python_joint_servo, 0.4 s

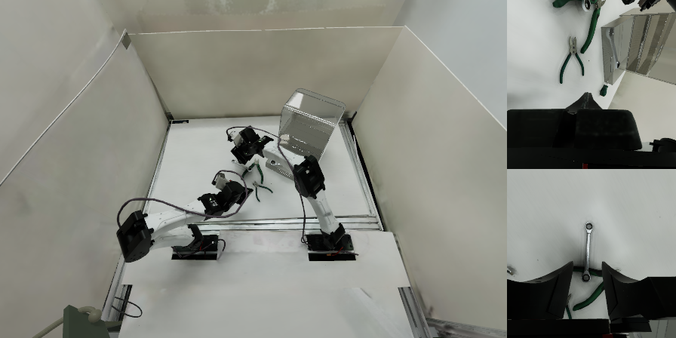R joints 41 133 117 -34 -11 -13, 417 100 91, 34 56 -75, 85 -52 0, 48. L joints -56 62 32 -12 -23 -98, 210 58 127, 72 -34 -60, 44 -44 78, 0. Camera -182 20 954, 52 2 -85, 0 -100 -2
right.servo_j([0.721, 2.328, 2.035, -0.586, -0.196, -0.219])
right.gripper.move(0.048)
left.servo_j([-0.984, 1.074, 0.555, -0.203, -0.407, -1.708])
left.gripper.move(0.000)

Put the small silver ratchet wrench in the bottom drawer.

right.servo_j([0.747, 2.416, 1.968, -0.461, -0.124, -0.148])
right.gripper.move(0.042)
